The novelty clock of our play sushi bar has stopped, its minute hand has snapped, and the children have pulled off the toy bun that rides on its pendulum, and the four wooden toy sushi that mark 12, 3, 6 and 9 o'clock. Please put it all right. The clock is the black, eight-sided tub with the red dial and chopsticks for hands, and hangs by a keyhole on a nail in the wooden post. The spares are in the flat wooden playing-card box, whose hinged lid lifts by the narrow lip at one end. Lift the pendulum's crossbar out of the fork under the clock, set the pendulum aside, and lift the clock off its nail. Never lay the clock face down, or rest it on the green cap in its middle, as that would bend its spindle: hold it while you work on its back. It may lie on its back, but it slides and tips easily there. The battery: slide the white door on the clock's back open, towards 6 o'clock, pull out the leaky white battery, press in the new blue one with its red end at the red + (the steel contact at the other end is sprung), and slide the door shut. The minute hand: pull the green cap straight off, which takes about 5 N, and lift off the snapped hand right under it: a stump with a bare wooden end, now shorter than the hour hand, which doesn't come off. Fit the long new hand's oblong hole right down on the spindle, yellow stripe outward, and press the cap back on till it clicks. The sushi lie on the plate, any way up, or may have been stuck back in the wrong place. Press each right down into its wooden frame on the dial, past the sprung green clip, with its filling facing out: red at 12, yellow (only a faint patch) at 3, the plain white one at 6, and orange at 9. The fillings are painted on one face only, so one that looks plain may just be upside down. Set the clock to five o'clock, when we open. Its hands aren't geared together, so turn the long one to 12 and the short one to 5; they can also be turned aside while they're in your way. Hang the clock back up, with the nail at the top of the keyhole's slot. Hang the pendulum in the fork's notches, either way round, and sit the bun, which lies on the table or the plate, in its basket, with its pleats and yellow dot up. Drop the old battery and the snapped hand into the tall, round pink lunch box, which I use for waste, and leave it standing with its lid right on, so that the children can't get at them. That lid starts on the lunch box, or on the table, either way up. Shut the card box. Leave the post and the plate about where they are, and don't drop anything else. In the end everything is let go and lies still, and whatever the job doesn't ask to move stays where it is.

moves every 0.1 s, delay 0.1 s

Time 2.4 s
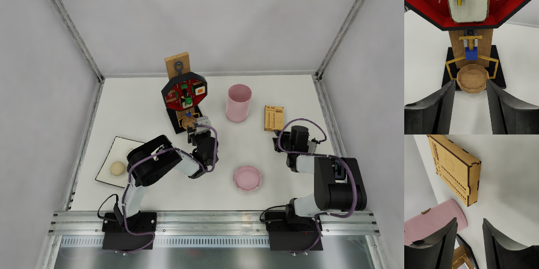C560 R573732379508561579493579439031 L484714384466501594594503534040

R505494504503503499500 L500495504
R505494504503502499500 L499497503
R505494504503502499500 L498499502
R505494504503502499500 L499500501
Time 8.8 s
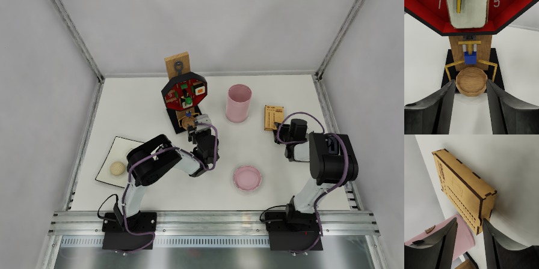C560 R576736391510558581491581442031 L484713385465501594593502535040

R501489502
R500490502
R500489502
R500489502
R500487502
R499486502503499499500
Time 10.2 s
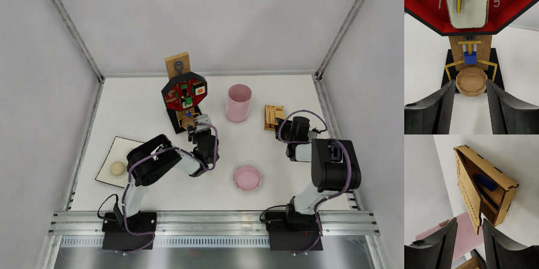C560 R576729393510552585492585448031 L484713385465501594593502535040

R501469513510500498500
R501466516511500498500
R501464520510500498500
R501464521508500498500
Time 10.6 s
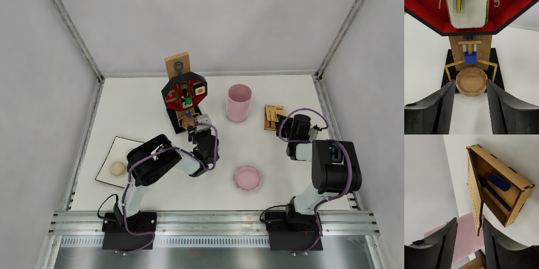C560 R577724396511548587493588453031 L484713385465501594593502535040

R502466522505500499500
R502471520
R502478518498500499500
R502483517495500500500
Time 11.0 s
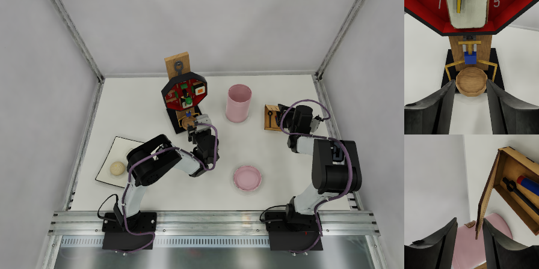C560 R577716402511543590493590458031 L484713385465501594593502535040

R502490513494500500500
R502496509493500500500
R502504504492500500500
R502507503491500500500
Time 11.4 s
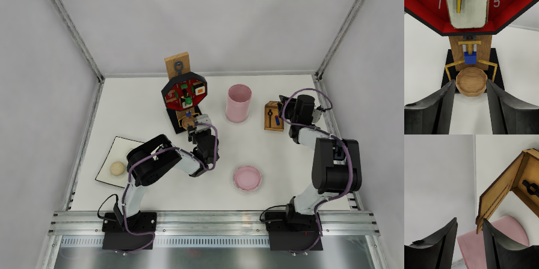C560 R578709408511544589493590457031 L484713385465501594593502535040

R502505505492500500500
R501504503494500500500
R501504501495500500500
R501506498496500500500
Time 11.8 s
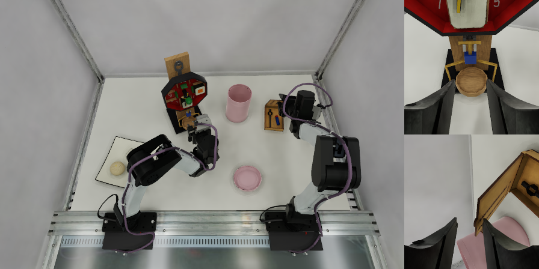C560 R578710410511548587493588453031 L484713385465501594593502535040

R501505498497500500500
R501503499
R501502499
R501502499
R500502499
R500502499
R500502499
R500502499
R501502499
hold
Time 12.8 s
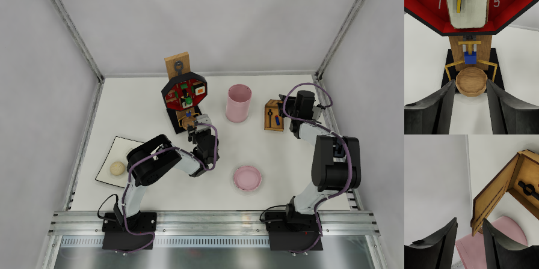C560 R578711409511550586493587451031 L484713385465501594593502535040

hold
hold
hold
hold
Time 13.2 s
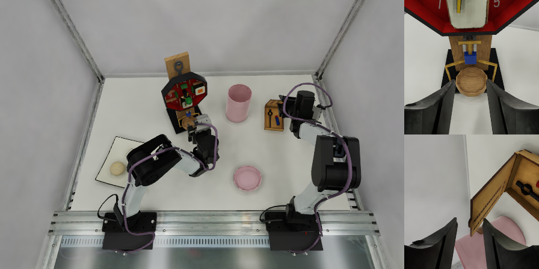C560 R578711409511550586493586450031 L484713385465501594593502535040

hold
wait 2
R501500509497499500500
R502498517495499501500
R503496526490499501500
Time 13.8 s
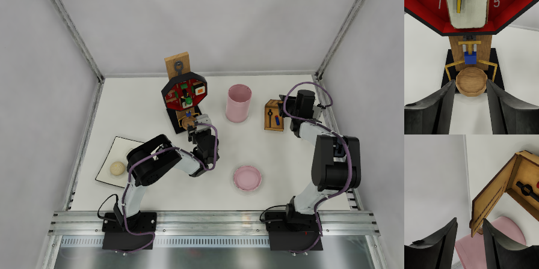C560 R579710411511551585493586449031 L484713385465501594593502535040

R503497527486500502500
R502501525483500502500
R502507519482500502500
R501513509484500502500
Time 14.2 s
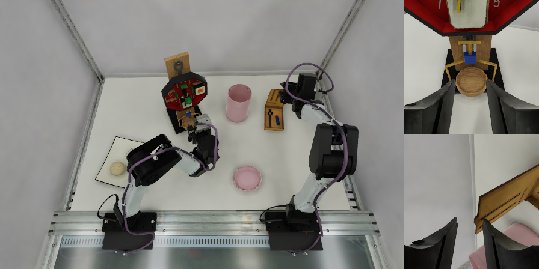C560 R580705424510558581492581442031 L484713385465501594593502535040

R501517503484500502500
R500517501486500502500
R501513503488500502500
R500510501491500502500
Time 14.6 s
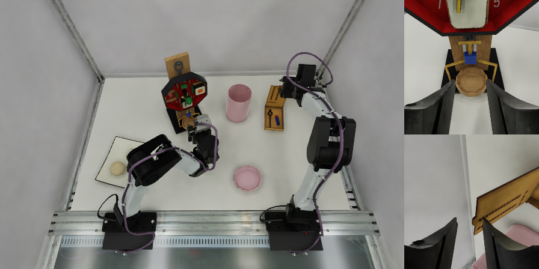C560 R581707427509566574492575434031 L484713385465501594593502535040

R500510500492500501500
R500509500492500501500
R500508503492500501500
R500507505493500501500
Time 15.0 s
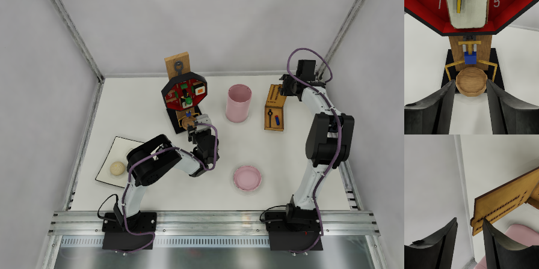C560 R581708429508571570491570429031 L484713385465501594593502535040

R500508503493500501500
R500508499494500501500
R500508497495500501500
R499507495497501501500
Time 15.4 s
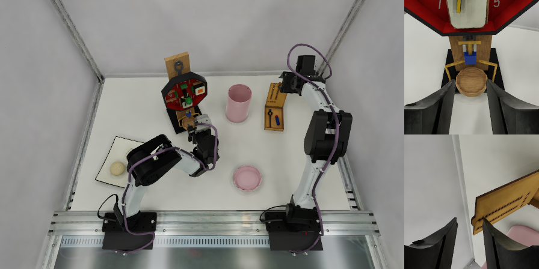C560 R581708431507574567491568427031 L484713385465501594593502535040

R499506496
R499505497
R499505497
R499505497
R499505497
R499505497
R499505497
R500505497
R500505497
R500504498
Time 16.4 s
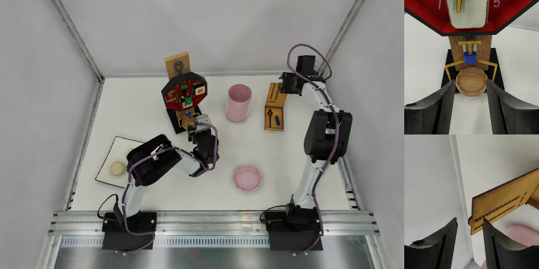C560 R581709430507574566490567426031 L484713385465501593593502535040

R500503498
R500503498
R500503498
R500503498
R500503498
R500503498
R500502499
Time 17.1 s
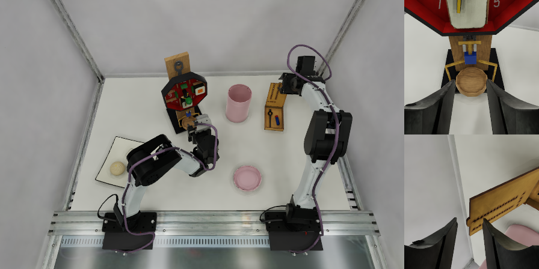C560 R581710430507575566490566426031 L484713385465501593593502535040

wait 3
R499481497502500499500
R499463494504500499500
R499456492504500499500
R499448491505500499500
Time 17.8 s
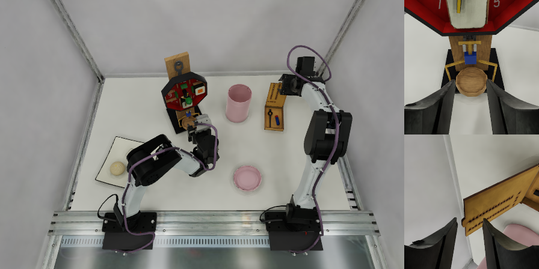C560 R581710429507576564490564424031 L484713385465501593593502535040

R498448485506500499500
R497454480506500499500
R497465476504500499500
R497477480
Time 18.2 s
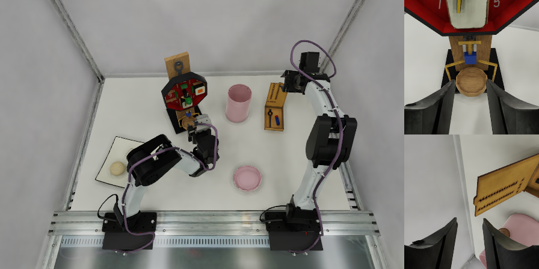C560 R580700425507574567490567426031 L484713385465501593593502535040

R497488482
R497495485499500500500
R497496484
R498491487
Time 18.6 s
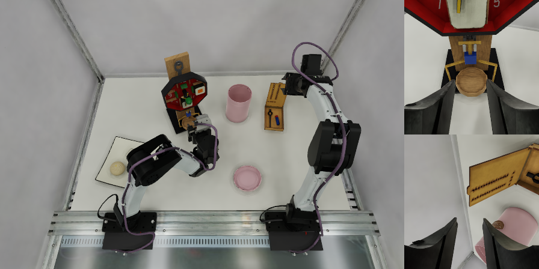C560 R580700419507576565490565425031 L484713385465501593593502535040

R498488487
R498487488502500499500
R498486490
R498487492
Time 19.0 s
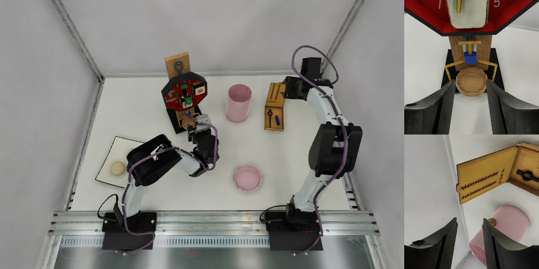C560 R580700416507576564490564424031 L484713385465501593593502535040

R498489493
R498489495
R499487498
R499487499
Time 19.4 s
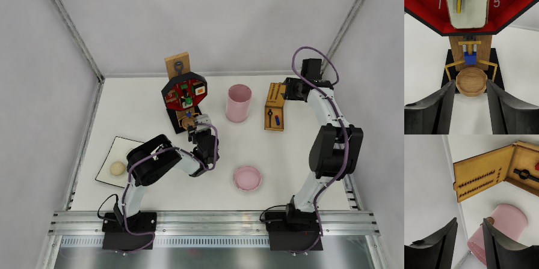C560 R579700415507577563490564424031 L484713385464501593593502536040

R500487498
R499487498
R499487499
R499487499
R500486499
R500486499503500499500
R500486499
R499486499503500499500
R499486499503500499500
R499486499503500499500 L495502511
R499486499503500499500 L492504520
R499486499503500499500 L490505522
R499487499 L493506523
R500488499 L498509519499502502500
R500489499 L502511517499503502500
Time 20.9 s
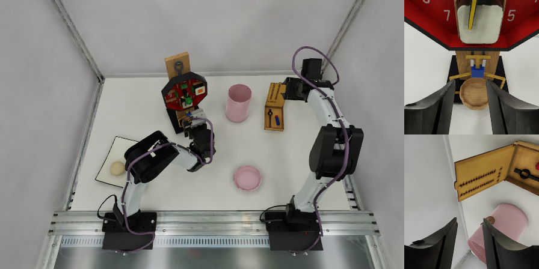C560 R579699414507577564490564424031 L479711391461500592592500539040

R500490499 L502513515498503503500
R500490499 L501517514497503503500
R500490500 L501519512497503504500
R501493500 L501519512497503504500
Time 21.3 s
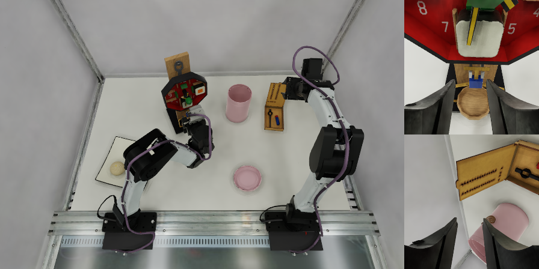C560 R579699414507576564490565425031 L478710394461499592592498539040

R501494500 L501520512497503504500
R501494500 L501519512497503504500
R500494500 L502517510497503503500
R500494500 L503516508497503503500
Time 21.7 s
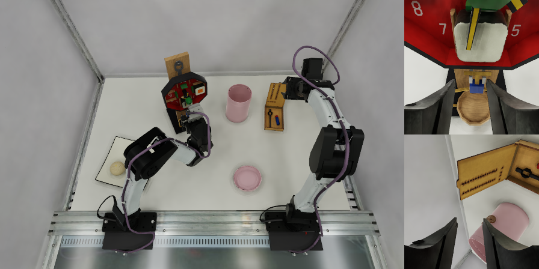C560 R579698414507576565490565425031 L477711397461499592592499539040

R500494500 L505517505497503503500
R501494500 L505517504497503504500
R501495500 L505517504497503504500
R501496501 L504517504497503504500
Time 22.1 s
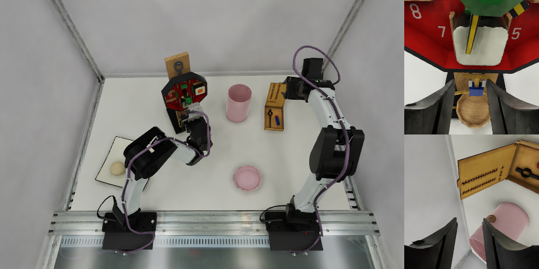C560 R579698414508576565490565425031 L477711397461499592592498539040

R501498501 L504517504497503503500
L504517504497502503500
L504517503497502503500
L504517503497502504500
L503517503497502504500
L503517503497502504500
L503517503497502503500
L504517503497502503500
L503517503497502503500
L503517503497502503500
L503517503497502504500
L503517503497502504500
L504517503497502503500
L504516503497502503500
L503517503497502503500
L503517503497502503500
L503517503497502504500
L504517503497502504500
L503516503497502503500
L504516503497502503500
L503516503497502503500
L503516503497502503500
L503516503497502503500
L503516503497502503500
L503516503497502503500
L503516503497502503500
L503515503497502503500
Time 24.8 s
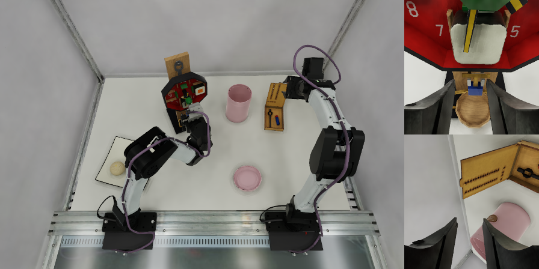C560 R580697414508575565490566425031 L477713397462500592592500538040

L502511502498502503500
L502505502
L501501501
hold
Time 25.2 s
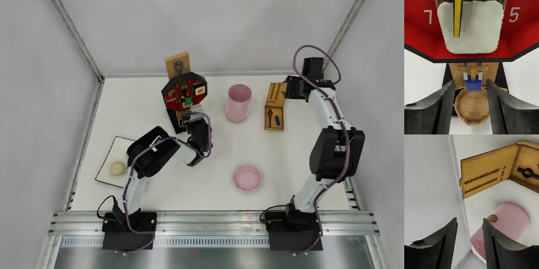C560 R580697414508575565490566425031 L478715398463501593593502537040

L500500501500500500492
L500500501500500500492
L500500501500500500484
L500500500500500500484
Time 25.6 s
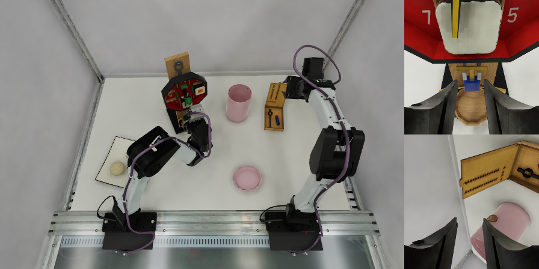C560 R580697414508575565490566425031 L478715398464501593593502536032

L499501500500499500484
L499501500500499500486
L499502499499499501487
L499501500499499501492
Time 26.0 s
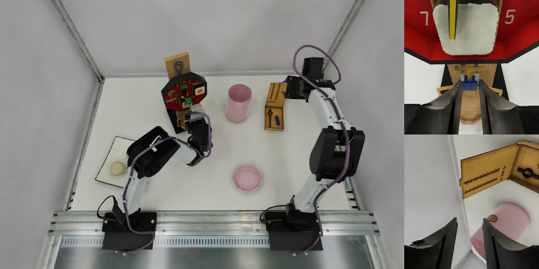C560 R580697414508575565490566425031 L478715398464500593593502536020

L499501500499499501492
L499502499499499501492
L498502499
L498502499
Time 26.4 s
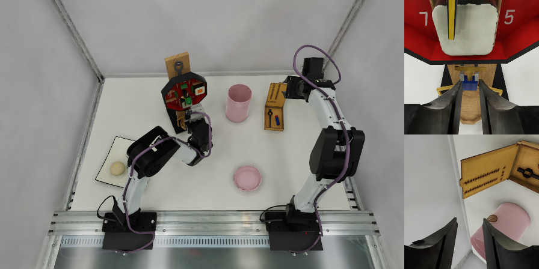C560 R580697414508575565490566425031 L478715398464501593593502536020

L498502499
L498502499
L498502499
L498502499
L498502499
L499502499
L499502499
L499502499
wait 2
L500498500
L501494500
L501494500
L501494499
L500494499
L500494499
